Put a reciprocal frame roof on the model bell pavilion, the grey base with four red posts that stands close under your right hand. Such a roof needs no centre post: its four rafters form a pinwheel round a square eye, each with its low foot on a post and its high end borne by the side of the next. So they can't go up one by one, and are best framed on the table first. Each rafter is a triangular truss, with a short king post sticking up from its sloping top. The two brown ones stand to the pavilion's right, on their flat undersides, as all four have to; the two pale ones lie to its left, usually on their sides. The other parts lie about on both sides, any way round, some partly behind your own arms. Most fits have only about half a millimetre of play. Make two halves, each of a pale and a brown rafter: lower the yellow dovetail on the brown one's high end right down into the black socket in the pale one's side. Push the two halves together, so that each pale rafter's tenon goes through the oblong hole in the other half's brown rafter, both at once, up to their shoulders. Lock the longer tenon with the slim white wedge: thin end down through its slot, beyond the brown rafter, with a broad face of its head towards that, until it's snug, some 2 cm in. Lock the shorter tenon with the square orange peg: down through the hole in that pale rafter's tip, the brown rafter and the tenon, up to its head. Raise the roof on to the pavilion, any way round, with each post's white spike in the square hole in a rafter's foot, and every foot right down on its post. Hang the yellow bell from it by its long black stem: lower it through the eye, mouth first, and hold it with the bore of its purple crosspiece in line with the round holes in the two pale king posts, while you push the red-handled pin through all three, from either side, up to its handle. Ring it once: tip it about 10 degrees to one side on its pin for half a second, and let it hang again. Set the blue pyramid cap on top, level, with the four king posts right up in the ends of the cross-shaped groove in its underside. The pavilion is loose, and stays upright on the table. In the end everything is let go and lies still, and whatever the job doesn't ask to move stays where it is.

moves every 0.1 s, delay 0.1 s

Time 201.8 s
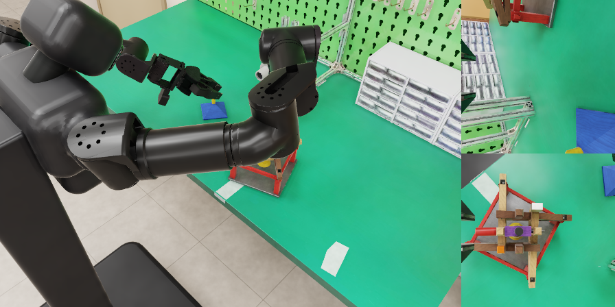C546 R533697467499596527600500503025e523620382 L493722538584553511492493599033e364665529

L486513525498498504500e495502499
L483516530498497505500
L487512522498497504500
L488513519498498503500
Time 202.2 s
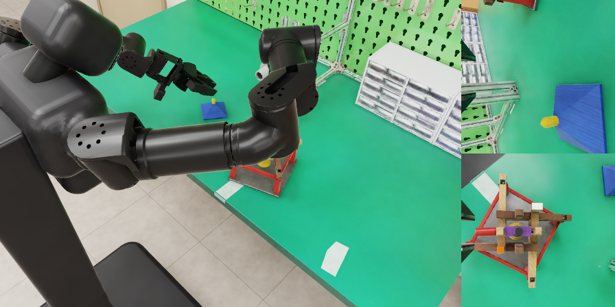C546 R533697467499596527600500503025e523620382 L489727547581557512489495599033e362664529

L487515520498498503500
L487516522498497504500
L489514516498498503500
L494509509
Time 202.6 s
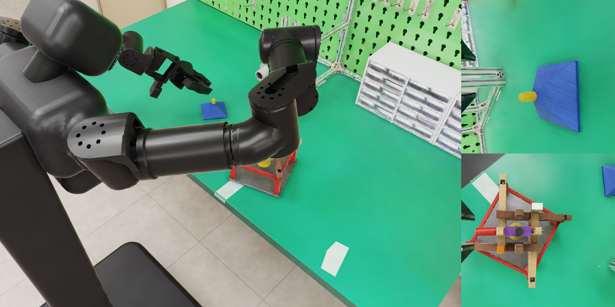C546 R533697467499596527600500503025e523620382 L483732556578561513486497599033e362664529

L496508506499500501500
L495509506498500502500
L495508506
L497506504499499501500
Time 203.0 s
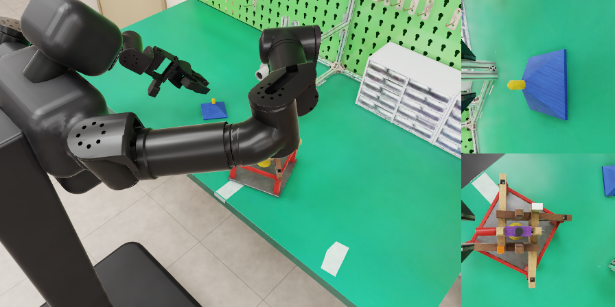C546 R533697467499596527600500503025e523620382 L482735559577563513485498599033e362664528

L498505503
L498506503
L497507503499500501500
L497507502
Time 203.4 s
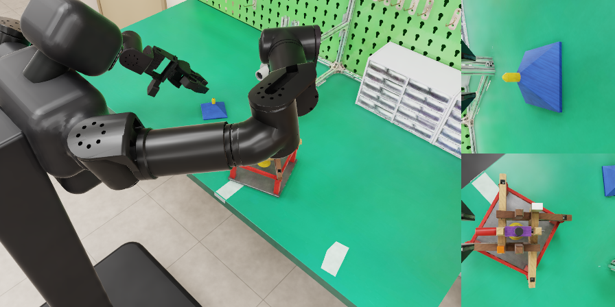C546 R533697467499596527600500503025e523620382 L480736562576563513484498599033e362665528

L499504500
L500503498
L500502497
L500502497
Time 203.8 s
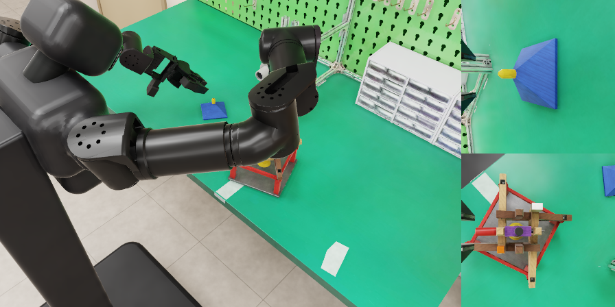C546 R533697467499596527600500503025e523620382 L480737562576564513484499599033e363665528

L500502497
L500502497
L500501498
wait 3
L506511500
L512521500
L511524500499499501500
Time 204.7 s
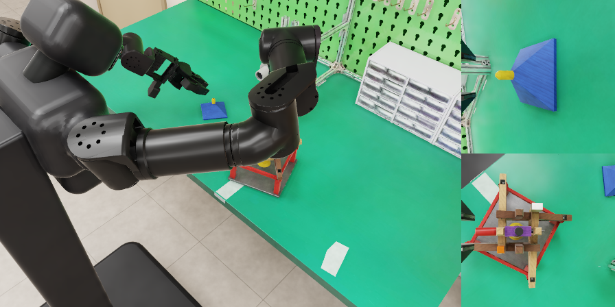C546 R533697467499596527600500503025e523620382 L482740562576563513484499599033e365666528

L509520501
L508515503
L506513502
L505511502
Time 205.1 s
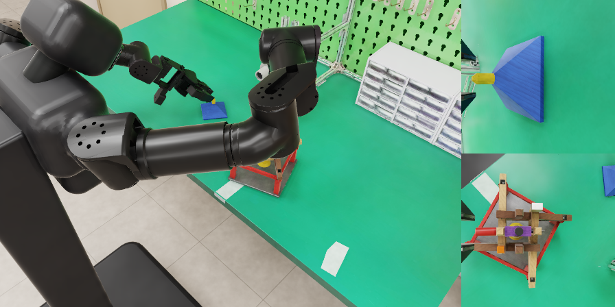C546 R533697467499596527600500503025e523620382 L486747562576564513484499599033e372671526

L505511502
L505511502
L505510502
L502506502
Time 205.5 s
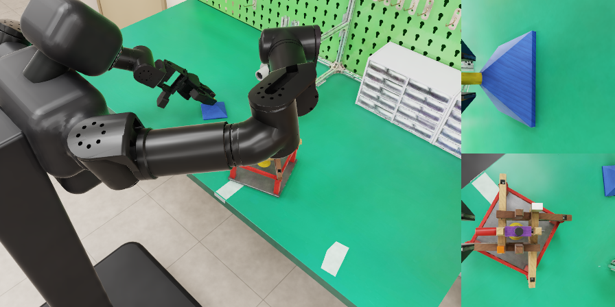C546 R533697467499596527600500503025e523620382 L488752562576564513484499599033e375673525

L500502502
L499501502500500500467
L500500501500500500467
L500500501500500500480
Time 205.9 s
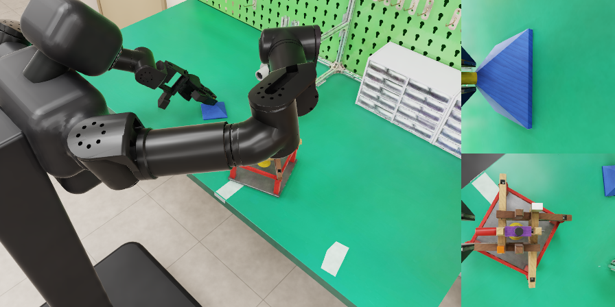C546 R533697467499596527600500503025e523620382 L489752562576564513484500599013e376673524

L499500501500500500488
L499500501500500500488
L500500501500500500488
L500496501
L500492501
L500486501
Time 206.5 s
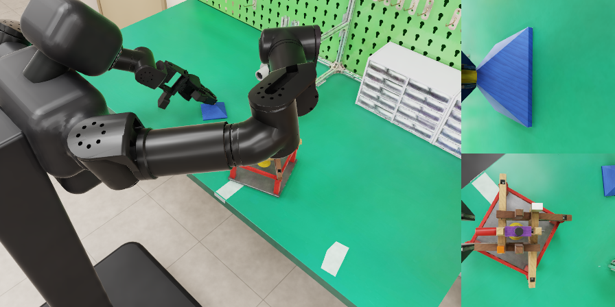C546 R533697467499596527600500503025e523620382 L488752562576564512484500599013e376673524

L501481502
L502476502
L503473502
L503480503
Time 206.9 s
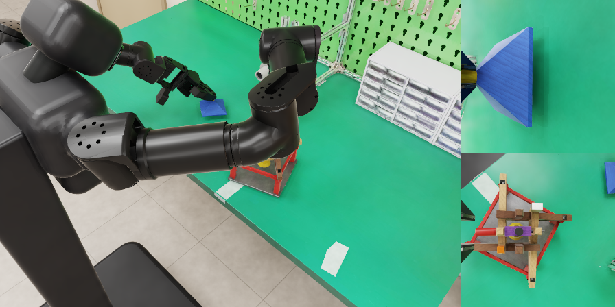C546 R533697467499596527600500503025e523620382 L488745561575565512484500599013e374670526

L503489503
L501496501
L501496501
L501497501
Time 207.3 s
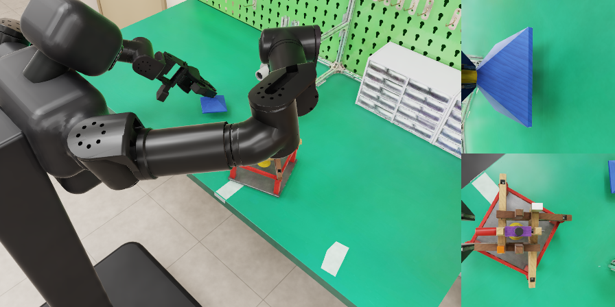C546 R533697467499596527600500503025e523620382 L488743562576564512484500599013e373669527

L501497502
L501498501
hold
hold
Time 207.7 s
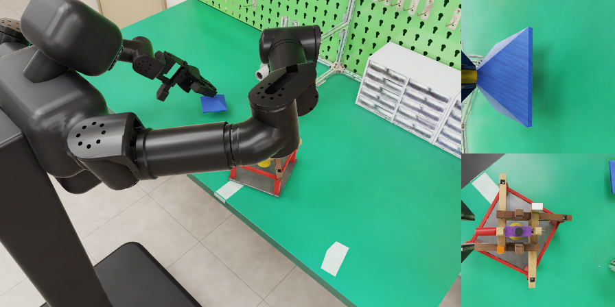C546 R533697467499596527600500503025e523621382 L489742562576564512484500599013e372668527

hold
R498503506506501509509 L496489491
R495506511512502518509 L492478483
R499510509514504521506 L493465471
R500512509515504522500 L495458463500502500490
R504513506516503522500 L503456455500503499490
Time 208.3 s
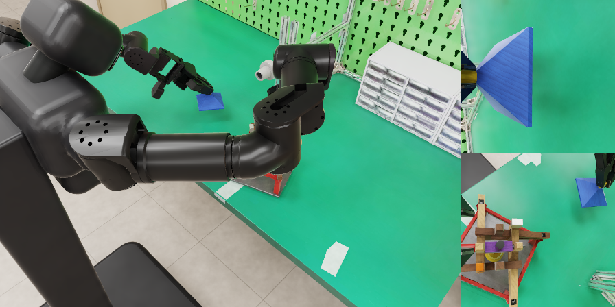C546 R531698473476587544597525504033e524626376 L485733554575565513483500599013e366664529

R507514503516503521500 L508457454
R510516497517503520500 L515460450500503500490
R513517492519502519500 L519462450501504500490
R517520479520500517500 L525464449501504499490
